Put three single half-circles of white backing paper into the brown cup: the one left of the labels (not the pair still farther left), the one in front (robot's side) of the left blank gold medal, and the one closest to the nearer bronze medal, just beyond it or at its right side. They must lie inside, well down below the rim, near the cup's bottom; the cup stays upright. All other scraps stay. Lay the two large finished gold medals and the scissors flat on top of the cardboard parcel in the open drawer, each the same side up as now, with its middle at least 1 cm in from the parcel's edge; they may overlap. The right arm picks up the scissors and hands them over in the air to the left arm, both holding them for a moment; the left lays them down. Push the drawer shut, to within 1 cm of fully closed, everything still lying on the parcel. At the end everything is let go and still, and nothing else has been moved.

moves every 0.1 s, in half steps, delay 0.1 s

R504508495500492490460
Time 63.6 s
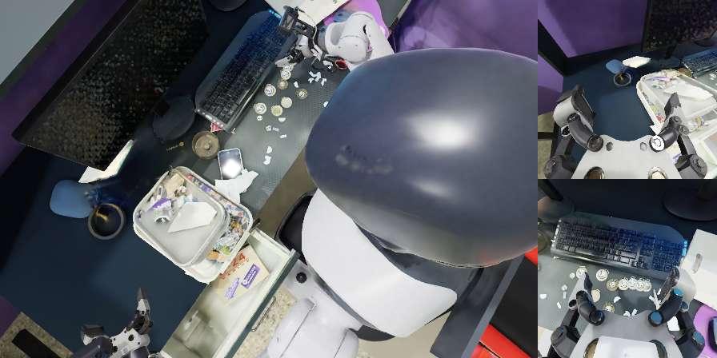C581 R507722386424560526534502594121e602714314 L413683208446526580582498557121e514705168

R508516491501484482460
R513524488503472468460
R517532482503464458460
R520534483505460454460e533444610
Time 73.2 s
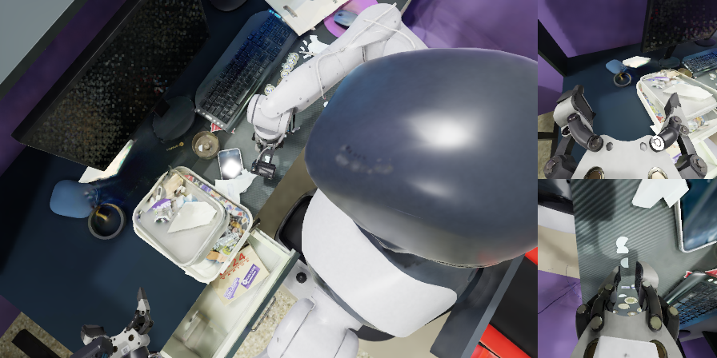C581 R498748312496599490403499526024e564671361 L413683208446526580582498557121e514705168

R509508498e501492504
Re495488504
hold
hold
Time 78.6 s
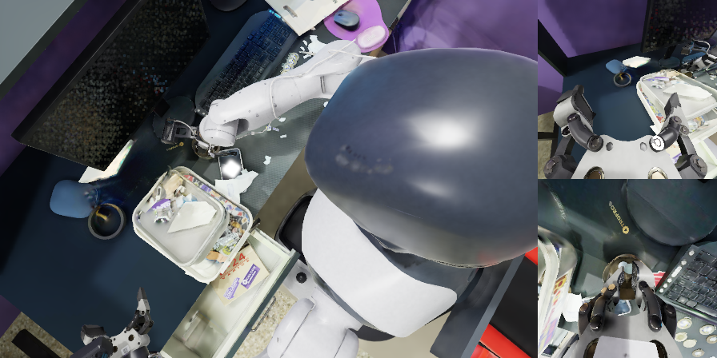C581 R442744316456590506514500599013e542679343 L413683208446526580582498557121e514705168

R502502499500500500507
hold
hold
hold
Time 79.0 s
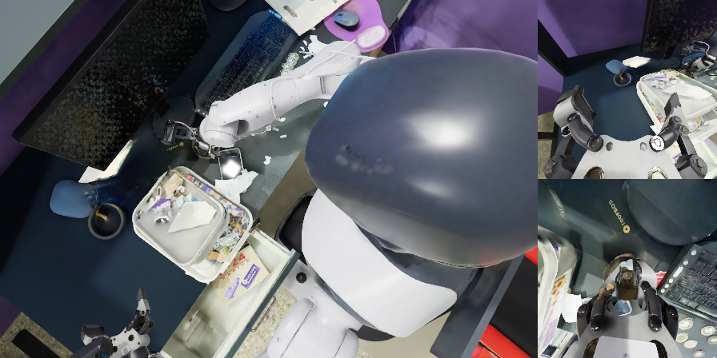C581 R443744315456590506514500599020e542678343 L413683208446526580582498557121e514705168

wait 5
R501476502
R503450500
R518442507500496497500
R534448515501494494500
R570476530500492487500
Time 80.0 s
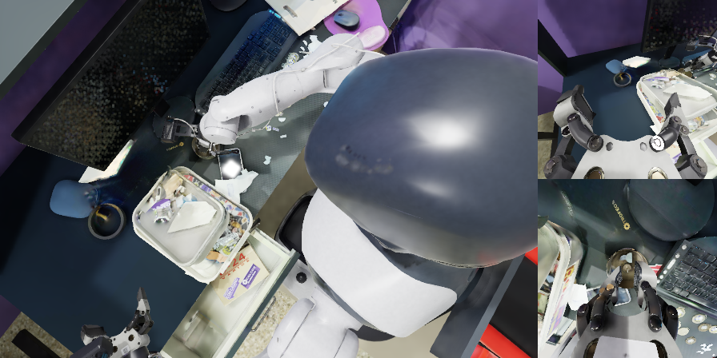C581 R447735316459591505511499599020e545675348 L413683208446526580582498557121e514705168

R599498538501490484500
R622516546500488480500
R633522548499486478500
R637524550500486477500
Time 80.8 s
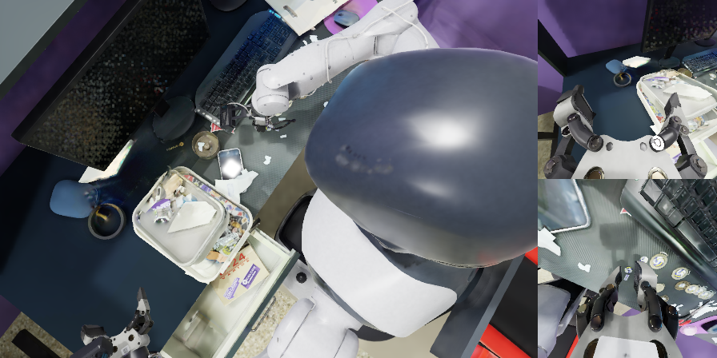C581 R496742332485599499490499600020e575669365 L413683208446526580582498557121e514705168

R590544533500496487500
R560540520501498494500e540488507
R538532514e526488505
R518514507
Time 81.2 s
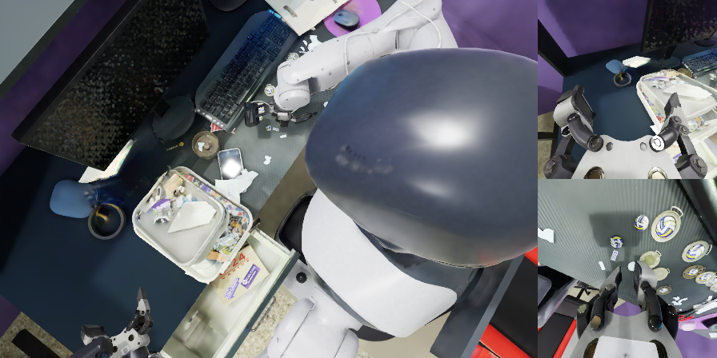C581 R508749337489599499489500599020e585668367 L413683208446526580582498557121e514705168

R507504502
hold
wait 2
R498506501
R497514500
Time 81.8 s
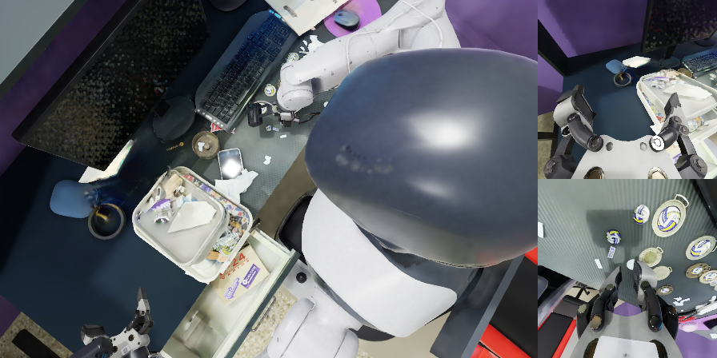C581 R510750337490599499488500599020e586667367 L413683208446526580582498557121e514705168

R500516500
R503514498
R502508499500500500487
R502506499500500500487
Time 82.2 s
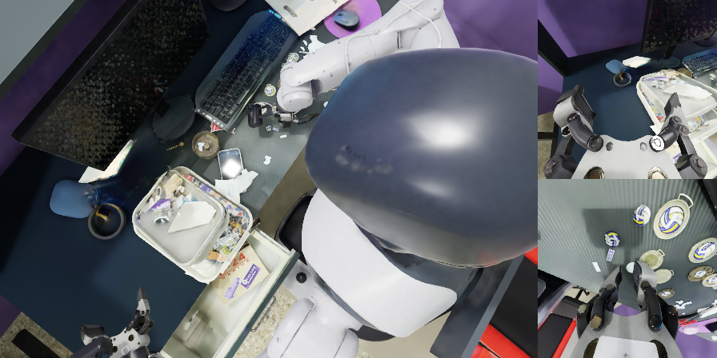C581 R510752337489599499488499599018e586668367 L413683208446526580582498557121e514705168

R500504500500500500492
hold
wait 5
R490478497500506503500
R481452494502514506500
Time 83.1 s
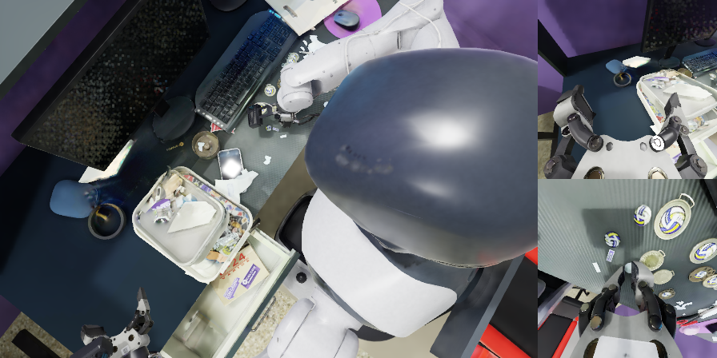C581 R510752337489599499490499600010e585668367 L413683208446526580582498557121e514705168

R446436485502520513500
R420436477502524516500
R388454464503526518500
R365470456504528519500
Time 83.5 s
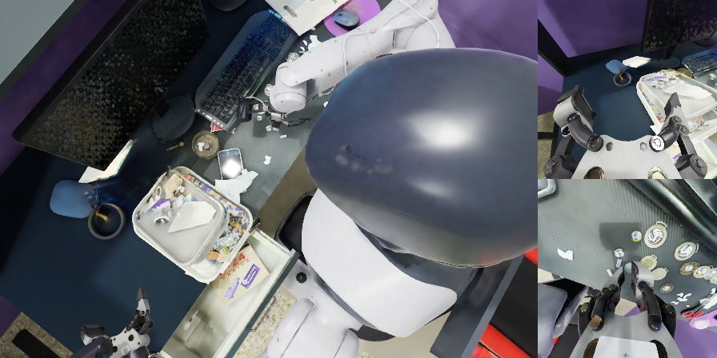C581 R499742334482598504506497600010e579668366 L413683208446526580582498557121e514705168

R354478449503528520500
R353476448503528520500
R354478449503530520500
R356478448503530520500
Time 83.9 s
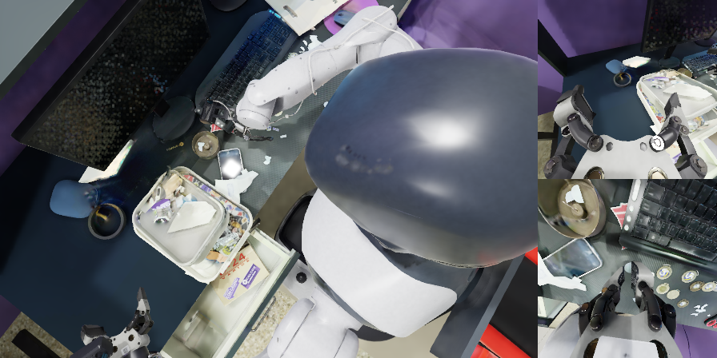C581 R471738327471595513529496596010e558672358 L413683208446526580582498557121e514705168

R374480452502524516500
R394484455500520513500
R430494463496516508500
R456500468496512505500
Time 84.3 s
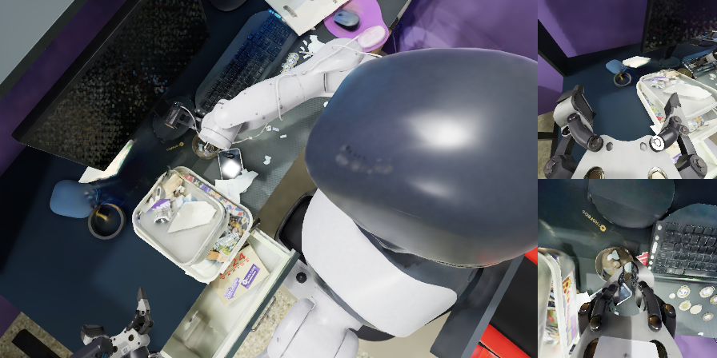C581 R448734320463590521545497589010e542678343 L413683208446526580582498557121e514705168

R478498484497506502500
R495500486
hold
hold
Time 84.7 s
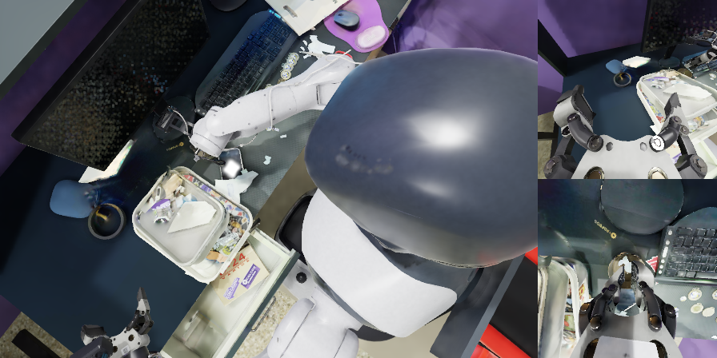C581 R444734317462590522548499588010e539682336 L413683208446526580582498557121e514705168

hold
R500520500
R500540500
R503548498
R502540496
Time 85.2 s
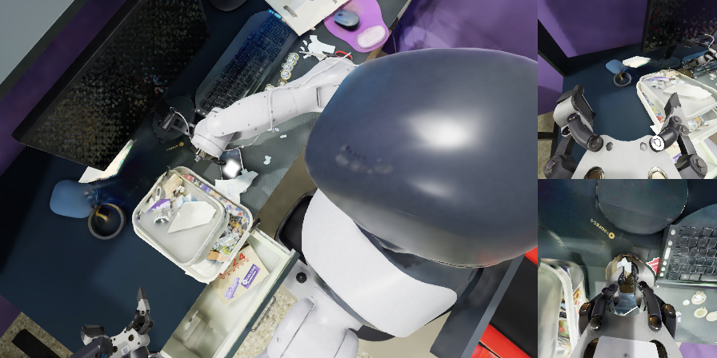C581 R444740318462590522548499588010e540685335 L413683208446526580582498557121e514705168

R499526496
R500518497e506522481
R500508497500500500509e505518484
R501506494497502500509
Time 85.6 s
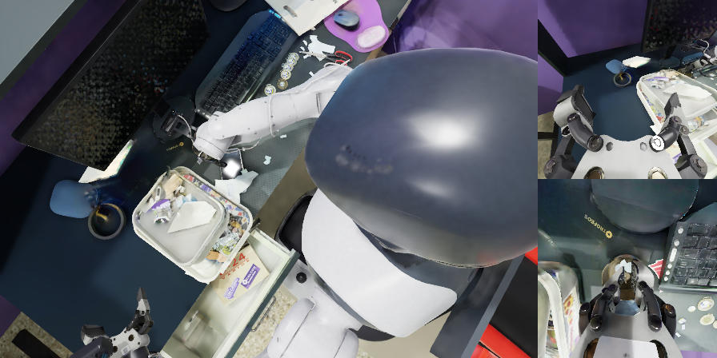C581 R444744318462590522548499588011e541688333 L413683208446526580582498557121e514705168

R498500497500500500507
hold
hold
hold
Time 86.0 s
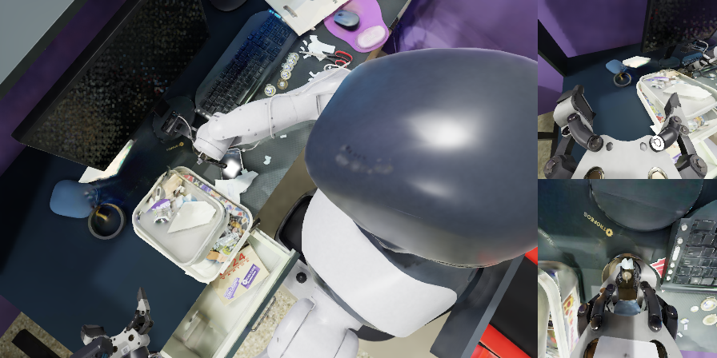C581 R444744317462590521548499588018e541689332 L413683208446526580582498557121e514705168

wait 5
R503476500
R504450502
R515442516498502501531
R533452528498504497531
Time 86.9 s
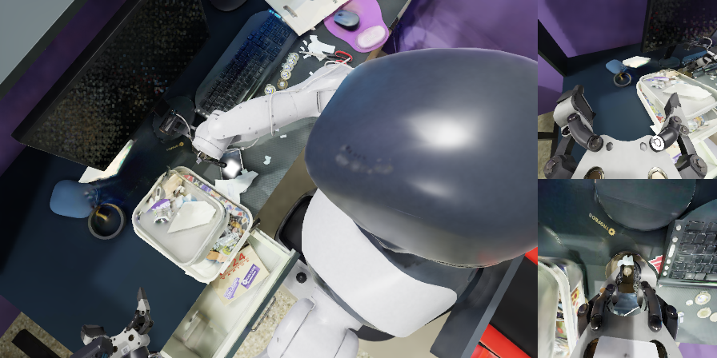C581 R445738317463590521548500588024e541686334 L413683208446526580582498557121e514705168

R567484550494502489520
R589506566492500486500
R610524583490502483500
R618528584490502483500
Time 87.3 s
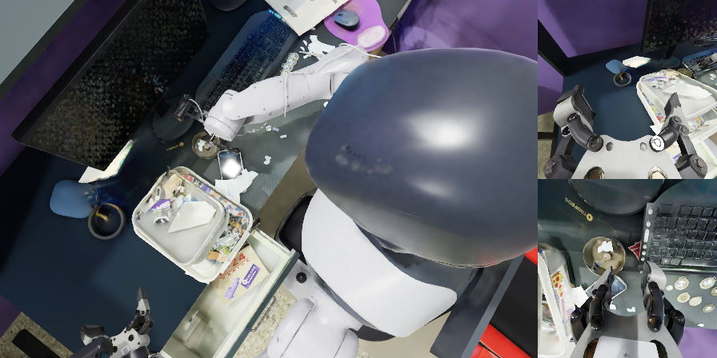C581 R458736326470594516548500588048e550684345 L413683208446526580582498557121e514705168

R621532584490510483500
R622534583490518480500
R603540570492522486500
R582544559496524491500
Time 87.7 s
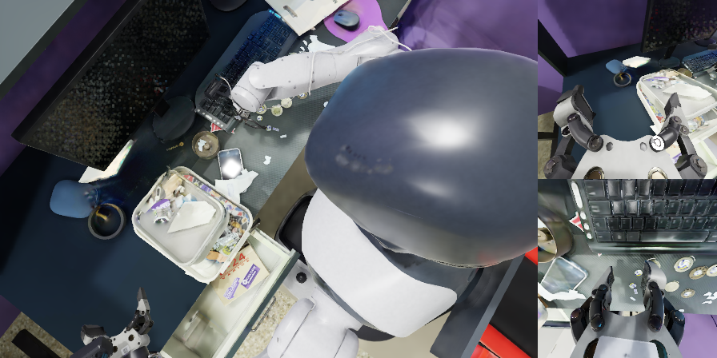C581 R481742341483598511554500584048e567685355 L413683208446526580582498557121e514705168

R555542534496516495500e546494515
R534534522499510498500e531490514
R517516512
R508504504
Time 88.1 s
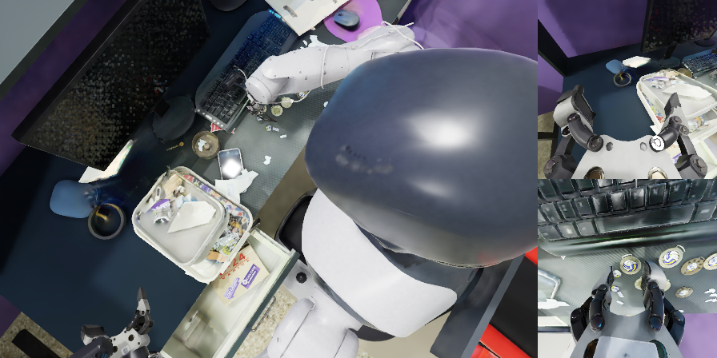C581 R491749348487598511562500578048e575684357 L413683208446526580582498557121e514705168

hold
hold
hold
R500510500
R501518502
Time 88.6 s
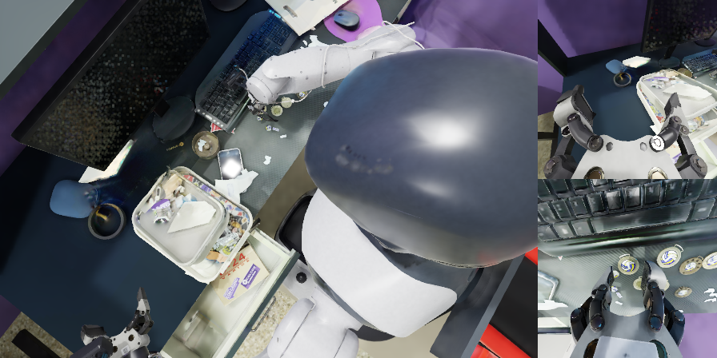C581 R491750348487598511563499578048e576684358 L413683208446526580582498557121e514705168

R501514502
R502508499
R500508497
R500508497498500501481e499492506
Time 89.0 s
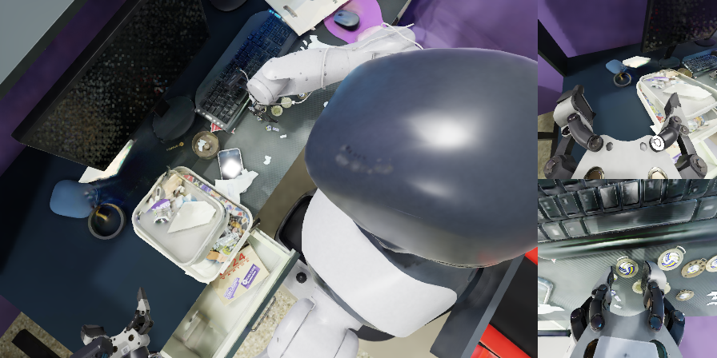C581 R491752349487598512563499578048e576685357 L413683208446526580582498557121e514705168

R500506497500500500481e499488508
R506506501500500497487
R500500500500500500500
hold
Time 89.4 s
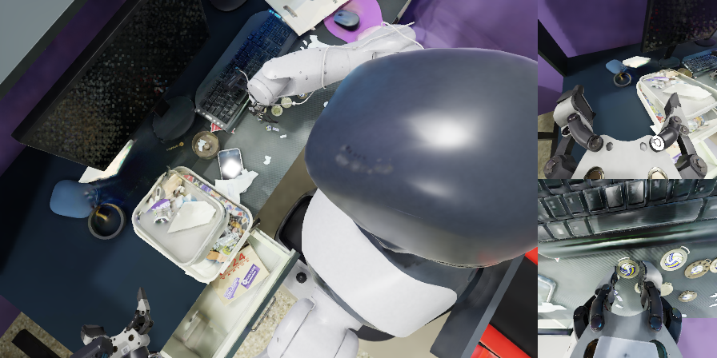C581 R491752348486598510563501578036e576684358 L413683208446526580582498557121e514705168

hold
R500500500500500500514
hold
R500500500500500500496
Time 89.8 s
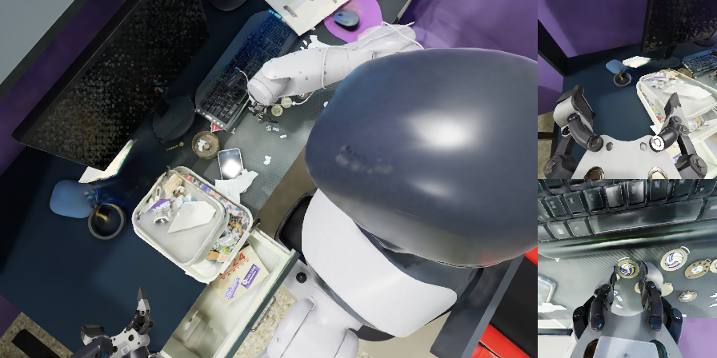C581 R491752348486598510562501578043e576684358 L413683208446526580582498557121e514705168

R503480490500488503483
R505458484499474506486
R513448460498460511494
R520448440500452513500
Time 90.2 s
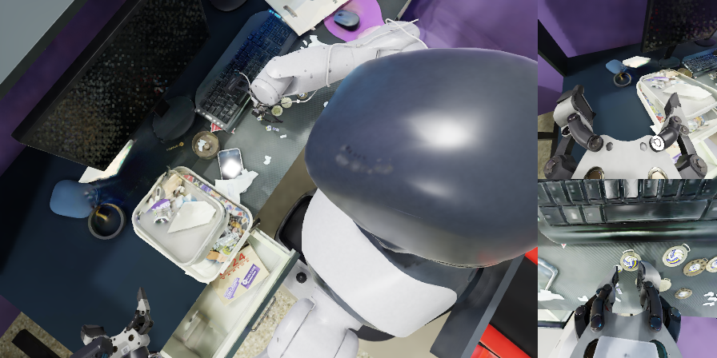C581 R492747344482598507551503586031e579683359 L413683208446526580582498557121e514705168

R532468409498446514500
R537486392498442514500
R546500381497440512500e531492504
R544498382498440514500e524492505
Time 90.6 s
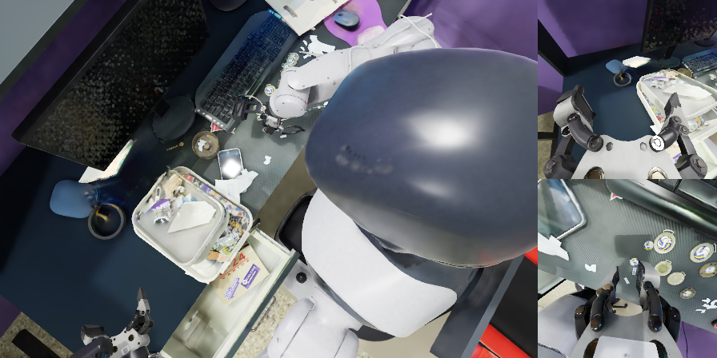C581 R498741322469595495508508599030e587681361 L413683208446526580582498557121e514705168

R545498384500440513500
R542498383500440513500
R540500380497440512500
R537500380495440514500
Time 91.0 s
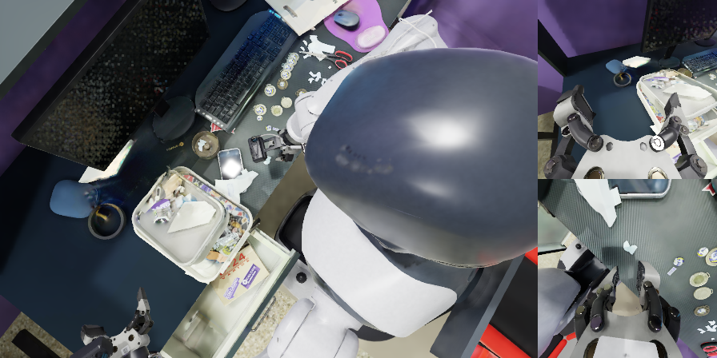C581 R506741299466592480465507593030e588682360 L413683208446526580582498557121e514705168

R526512378497440512500
R516522378498438514500
R502530376496438515500
R496536378497440512500e438548457
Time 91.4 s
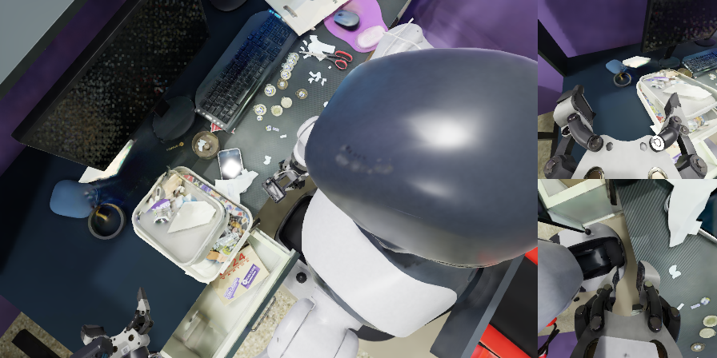C581 R509744278468588466432504573030e583686357 L413683208446526580582498557121e514705168

R483532378497454510500e427556440
R475524374498470507500
R464516372498484504500
R457510372498494501500
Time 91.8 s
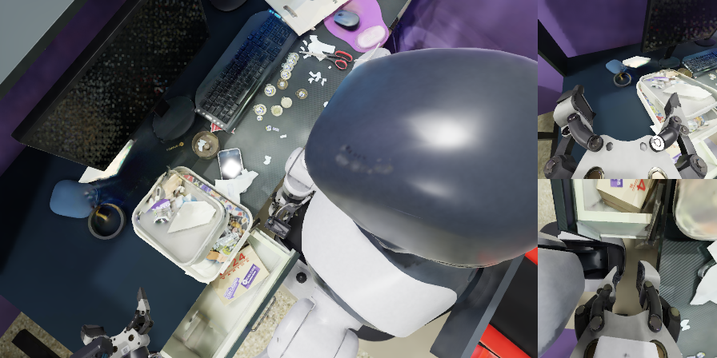C581 R505750255474586456414500552030e569695345 L413683208446526580582498557121e514705168

R451506372
R451506372
R452524383e446526388
R454540395e463522390
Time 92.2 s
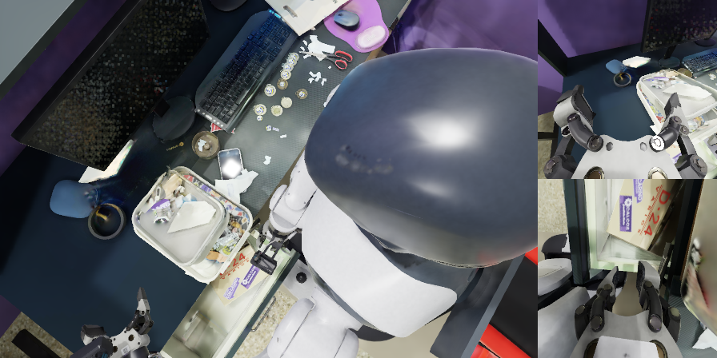C581 R496752231474586456414499550030e554702327 L413683208446526580582498557121e514705168

R462560419
R466570441
R478562467
R486542481
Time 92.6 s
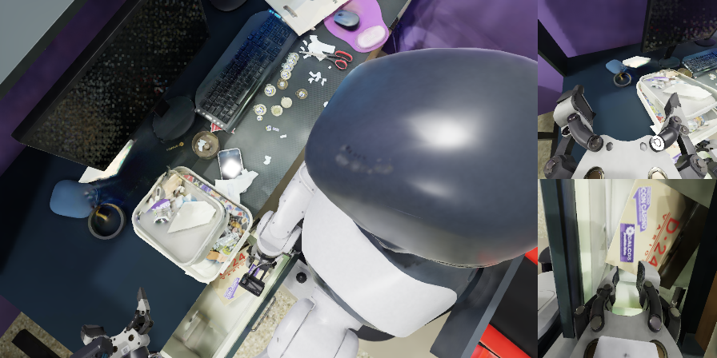C581 R487765217474586455414500550030e549704310 L413683208446526580582498557121e514705168

R492522489
R498516497
R502508499501498502517
R502504499501498502517
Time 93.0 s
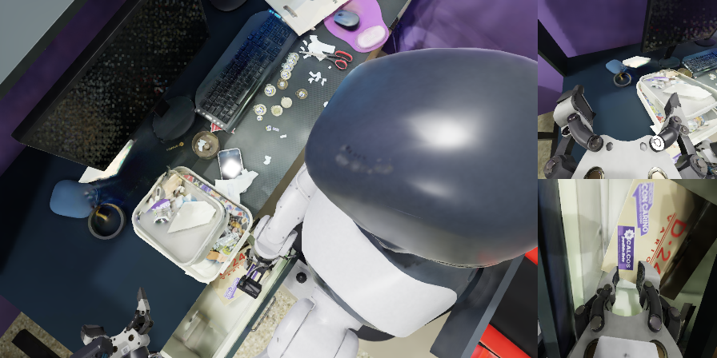C581 R486768215474586455414500550033e548704307 L413683208446526580582498557121e514705168

R500502500500500500511
hold
hold
hold
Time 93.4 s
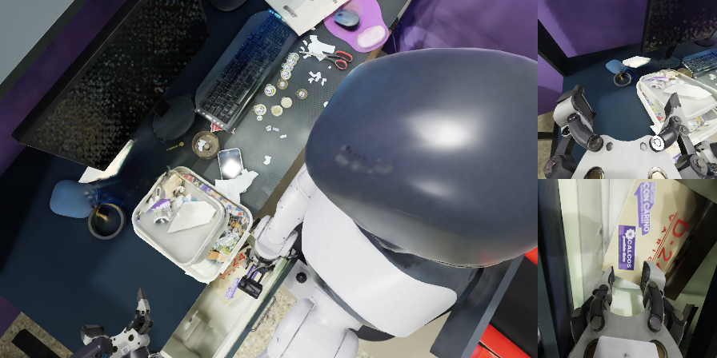C581 R487769215474586455413500550046e548705308 L413683208446526580582498557121e514705168

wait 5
R507476510
R517452520
R527426540
R535414556
R541432584
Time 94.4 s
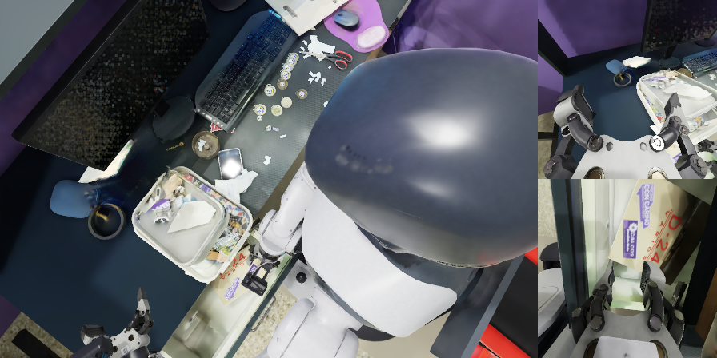C581 R492759220475586456413500550046e551704315 L413683208446526580582498557121e514705168

R545456606
R548482631
R550488640
R549490646e606470601
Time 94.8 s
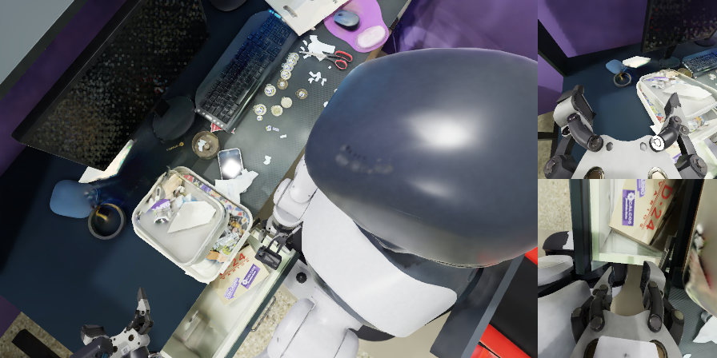C581 R501750240474585454413500549046e561701334 L413683208446526580582498557121e514705168

R545486646504506499500e612462589
R532478639504536492500
R518470634502562486500
R512466629501568484500
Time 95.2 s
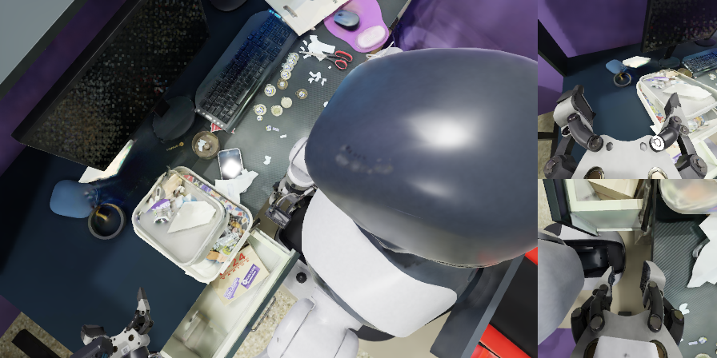C581 R508746268470587460422502563046e580695350 L413683208446526580582498557121e514705168

R508468631504568485500
R498478631504568485500
R490488630504568485500
R485498634504568485500
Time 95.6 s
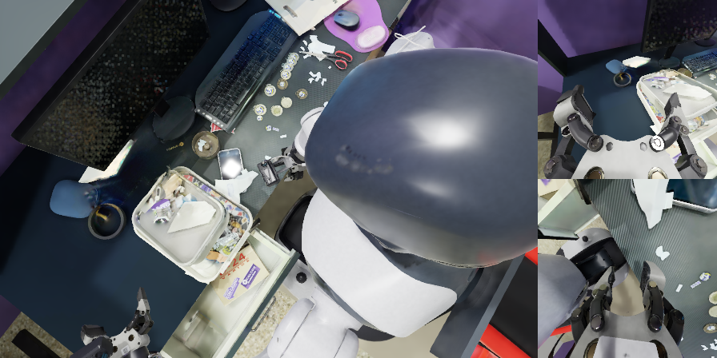C581 R509741294465591478462508592046e592688356 L413683208446526580582498557121e514705168

R482502633504568485500
R482504633502568483500
R480504633502568486500
R478502634504570485500
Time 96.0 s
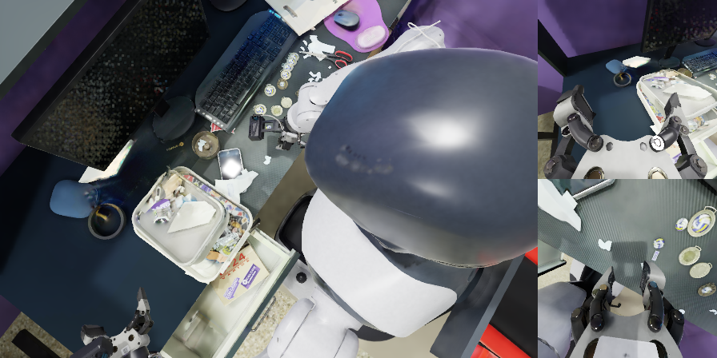C581 R506742320470595495511508599046e594685358 L413683208446526580582498557121e514705168

R480502633504568485500e472480516
R476500631503562488500e466476518
R478504634504556485500
R483518610502546489500
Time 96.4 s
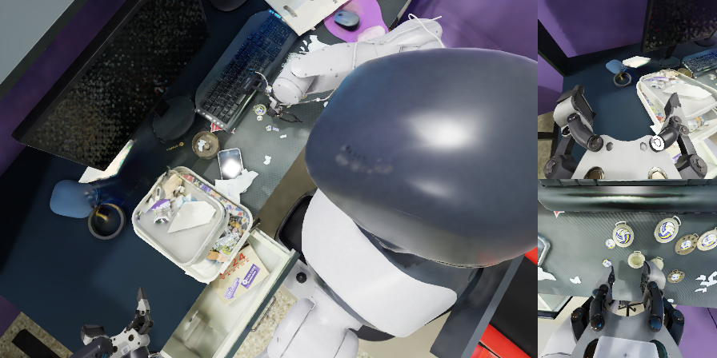C581 R502743350484598510559502581046e589682360 L413683208446526580582498557121e514705168

R482530589502540493500
R489534556500524497500
R491528534500508500500
R498516511e497494502
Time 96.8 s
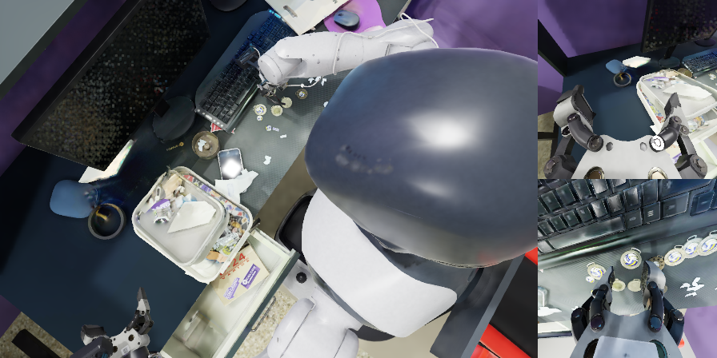C581 R499748363488598514572499569046e585682360 L413683208446526580582498557121e514705168

R501506502e498490507
hold
hold
hold
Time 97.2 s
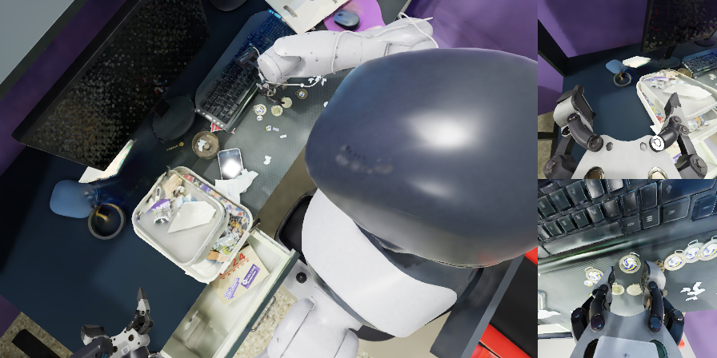C581 R499750363488598513572500569046e585682360 L413683208446526580582498557121e514705168

hold
R500508500
R498516501
R500514500
R502510496
R502510496
